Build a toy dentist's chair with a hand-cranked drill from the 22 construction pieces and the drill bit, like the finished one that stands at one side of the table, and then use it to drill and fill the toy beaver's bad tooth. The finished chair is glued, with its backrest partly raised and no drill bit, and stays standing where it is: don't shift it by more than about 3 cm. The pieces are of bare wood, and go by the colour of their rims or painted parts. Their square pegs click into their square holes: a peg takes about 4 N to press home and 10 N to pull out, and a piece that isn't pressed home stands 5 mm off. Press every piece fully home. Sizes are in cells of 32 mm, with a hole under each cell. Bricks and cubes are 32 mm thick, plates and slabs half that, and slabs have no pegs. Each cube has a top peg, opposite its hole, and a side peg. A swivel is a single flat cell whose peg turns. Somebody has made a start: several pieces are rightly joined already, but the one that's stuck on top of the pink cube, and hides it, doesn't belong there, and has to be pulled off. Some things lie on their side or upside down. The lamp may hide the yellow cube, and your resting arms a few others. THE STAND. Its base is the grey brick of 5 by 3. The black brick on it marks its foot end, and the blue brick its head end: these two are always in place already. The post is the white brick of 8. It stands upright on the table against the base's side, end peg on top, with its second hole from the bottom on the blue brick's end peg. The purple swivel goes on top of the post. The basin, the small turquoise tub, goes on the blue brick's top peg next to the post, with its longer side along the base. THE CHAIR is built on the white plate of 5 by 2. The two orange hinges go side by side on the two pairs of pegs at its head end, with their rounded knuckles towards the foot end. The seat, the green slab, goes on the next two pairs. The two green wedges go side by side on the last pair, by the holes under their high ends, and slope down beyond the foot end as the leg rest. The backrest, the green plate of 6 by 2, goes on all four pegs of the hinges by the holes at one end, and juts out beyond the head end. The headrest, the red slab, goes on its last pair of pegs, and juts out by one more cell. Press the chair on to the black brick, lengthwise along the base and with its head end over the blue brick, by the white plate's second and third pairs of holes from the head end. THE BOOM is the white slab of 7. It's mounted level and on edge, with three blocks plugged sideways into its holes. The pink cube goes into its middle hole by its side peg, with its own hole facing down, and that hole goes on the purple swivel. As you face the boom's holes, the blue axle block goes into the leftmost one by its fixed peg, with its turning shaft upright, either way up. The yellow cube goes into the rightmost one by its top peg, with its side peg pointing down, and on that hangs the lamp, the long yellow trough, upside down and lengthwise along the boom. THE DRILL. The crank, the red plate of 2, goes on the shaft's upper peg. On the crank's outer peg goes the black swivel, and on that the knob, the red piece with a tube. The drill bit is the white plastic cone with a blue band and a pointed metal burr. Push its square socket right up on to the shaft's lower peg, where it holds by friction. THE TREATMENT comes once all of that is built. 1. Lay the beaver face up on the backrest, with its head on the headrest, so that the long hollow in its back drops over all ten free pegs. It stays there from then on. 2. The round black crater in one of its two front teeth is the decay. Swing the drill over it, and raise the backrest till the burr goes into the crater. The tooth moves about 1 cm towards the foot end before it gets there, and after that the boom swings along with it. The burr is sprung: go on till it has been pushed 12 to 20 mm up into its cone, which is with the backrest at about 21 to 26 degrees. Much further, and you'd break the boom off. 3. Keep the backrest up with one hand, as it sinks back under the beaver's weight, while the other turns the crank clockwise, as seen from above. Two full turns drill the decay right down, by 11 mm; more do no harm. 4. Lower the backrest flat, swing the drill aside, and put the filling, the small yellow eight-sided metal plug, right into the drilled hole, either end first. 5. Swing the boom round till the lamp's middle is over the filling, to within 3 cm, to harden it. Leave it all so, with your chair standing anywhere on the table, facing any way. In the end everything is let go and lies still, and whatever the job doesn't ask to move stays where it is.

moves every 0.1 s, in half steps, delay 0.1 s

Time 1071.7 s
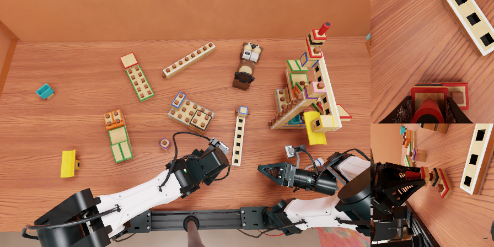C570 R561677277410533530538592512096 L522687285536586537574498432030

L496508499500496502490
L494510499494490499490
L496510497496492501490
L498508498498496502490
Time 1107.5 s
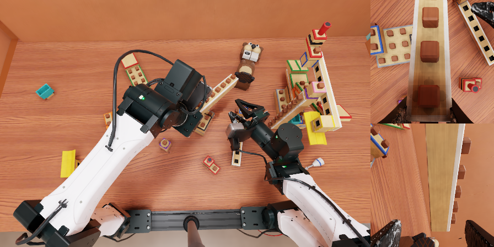C570 R539655322444518581518407533052 L504642308531591527576493436031

R492490499 L500504502
R492490499 L500504500
R492490499 L500504500
R492490499 L500504500
R492490499 L500504500
R494490499 L500504500
R494490499 L500504500
R496490499 L500504500
R494490499 L500504500
R494490499 L500504500
R484476519501496494500
R472464540500496490500 L500504500
R468460551504498491500 L500504500
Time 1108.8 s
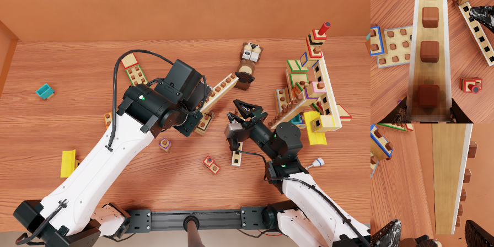C570 R537655323442521579516408536052 L504642308531591527577493436031

R471466547509500496500
R482484533507502497500
R486490530
R487484528506502499500
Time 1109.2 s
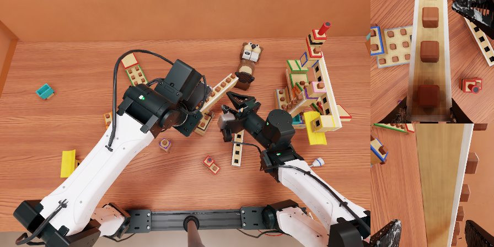C570 R533654329442522578513408536052 L504642308531591527577493436031

R487484526
R487482524
R490480521
R490484521504502501500
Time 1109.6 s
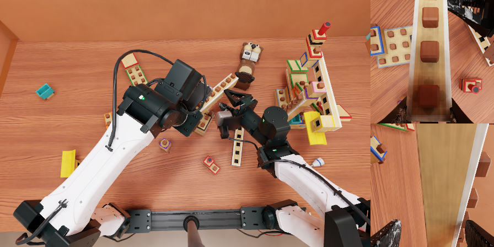C570 R531655331442523578512408536052 L504642308531591527577493436031

R490486521
R490486521
R493484515
R494484511
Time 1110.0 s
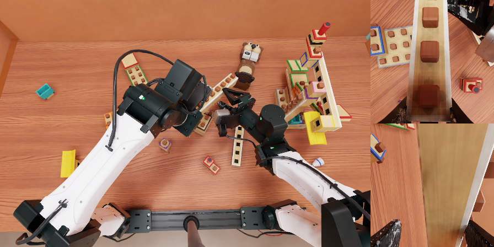C570 R530656333442523578512407536052 L504642308530591527577493436031

R494482509
R494482509
R494482509
R494482509
R494482509
R494480509
R494480509
R497482507
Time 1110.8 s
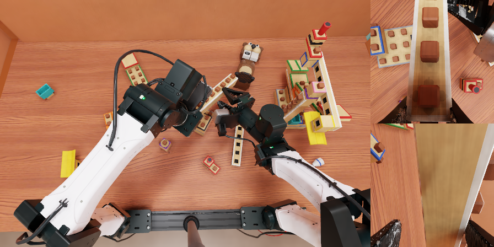C570 R530656333443523579512407536052 L504642308530591527577494436031

R497486507
R497486507
R497486507
R497484507
R497484507
R499488506
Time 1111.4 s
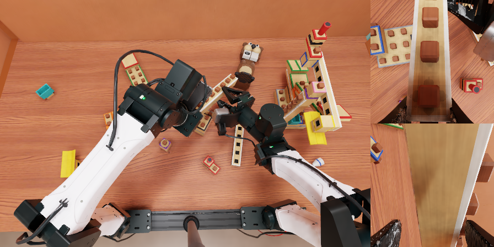C570 R530655334443522579512407535052 L504643308530591527577493436031

R499492504
R499492504
R497492504
R499492504
R499492504
R499494504
R499494504
R500494502
R500492502
R500492502
R498496502
R498498502
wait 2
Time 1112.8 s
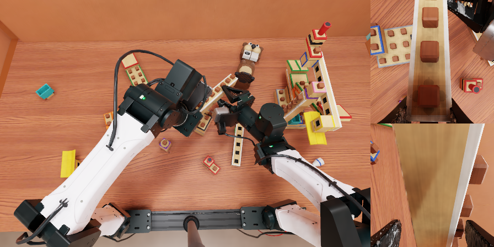C570 R530655334443521579512407534052 L504643308530591527577493436031

hold
hold
R500500502498500502460
R500500502498500502460
R500500500498500502469
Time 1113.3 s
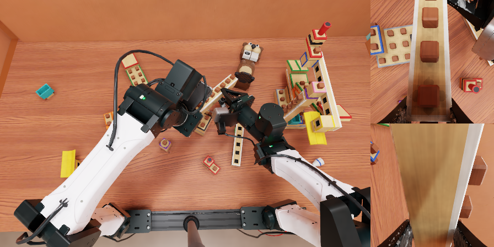C570 R530655334443521579513407534032 L504643308530591527577493436031

R500500500498500502469
R500500500498500502469
R500500502
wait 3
L500500500500500500528
L500500500500500500528
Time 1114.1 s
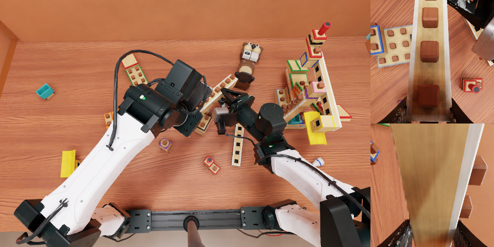C570 R530655334443521579513407534032 L504643308530591527577493436033

L498500500500500500523
R502488502
R502488502
R502488500
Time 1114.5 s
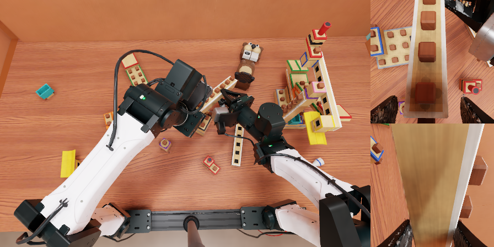C570 R530656334443523579513408537032 L504643308531591527577493436058

R502490500
R502490500
R502490500
R502490500
R502488500
R502490500
R502490500
R502490500
R502490500
R502490500
R500490500
R500490500
R500492500
R500492500
R500492500
R500492500
R500492500
R500492500
R500492500
R500492500
R498494500
R498496498
hold
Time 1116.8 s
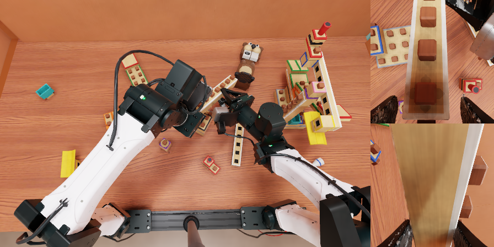C570 R530655334443522579513408536032 L504643308531591527577493436058

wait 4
R502490500500502502490
R504478501499504506490
R515480497488510510490 L500496498
R523488494477518516490 L498490498
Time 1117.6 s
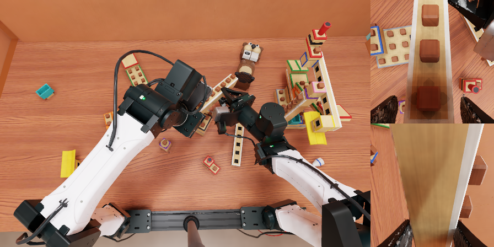C570 R530653334443522579514408535032 L504643308531591527576493436058

R536498491468526518490 L491474494
R545502490464532518490 L489454494
R554502486464536516490 L491444504512498492493
R560500485466540516490 L493440517519496487493
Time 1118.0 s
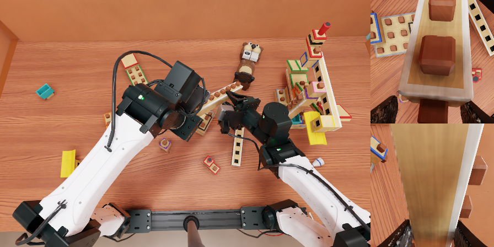C570 R534654330449533579523416550032 L502642305528593523576493436056

R561496479468542516490 L487476534524492482500
R562494475470544517490 L486512550528490479500
R563490469472544517490 L477556545524488482500
R563486467474546518490 L473578534519490485500
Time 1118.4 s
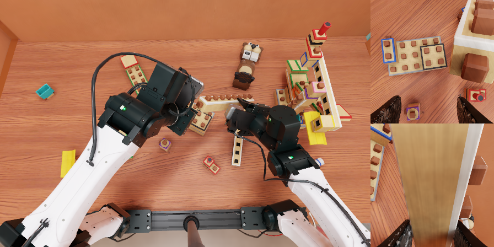C570 R542655324462546580537428559032 L500639311536584540579495439052

R546488480483536515490 L480560519510494490500
R545488476485536515490 L482554521512494490500
R549496464479538514490 L487552534519494485500
R544498470481532513490 L487550526512496490500
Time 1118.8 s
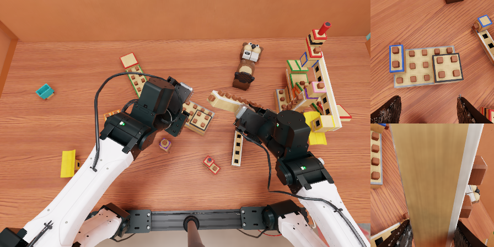C570 R549653317473554580551438559032 L497649316540576551581496442052

R544490470487534514490 L489558526509496494500
R547494458483536513490 L495556540514496490500
R542498459484534511490 L493556535510496492500
R545490457487538514490 L488570532507496495500
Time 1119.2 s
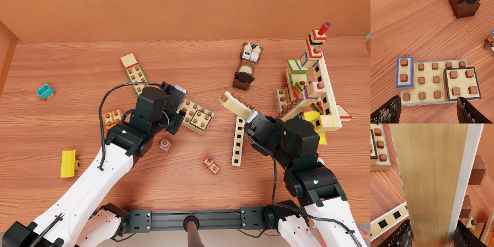C570 R555653309481561577562447557032 L495657322542567561583498445052

R548490448485540515490 L487578536509496494500
R543494457487536514490 L487570526505496495500
R541490457491538517490 L481574515503496496500
R541494445490540521490 L481566517509496494500
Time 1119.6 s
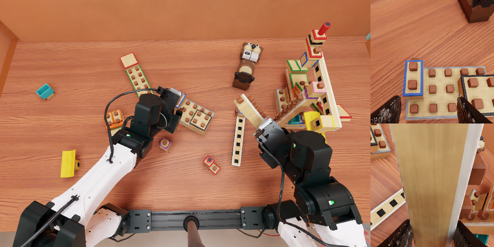C570 R561651300489564576574455550032 L493666328543559568585499447052

R535498454491534517490 L481558513507498495500
R526500460492534521490 L483562505500498498500
R520510459488532522490 L487550506505498497500
R518516461488530522490 L489542504
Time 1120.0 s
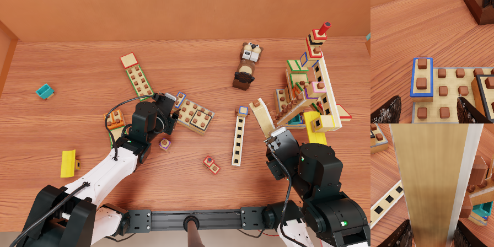C570 R565651291494568573584464540032 L490672330543552574586500450052

R509514471489528526490 L493542505
R502516476489526526490 L498532510498500500500
R498518477489524528490 L501526514
R495516485492518521490 L500524508
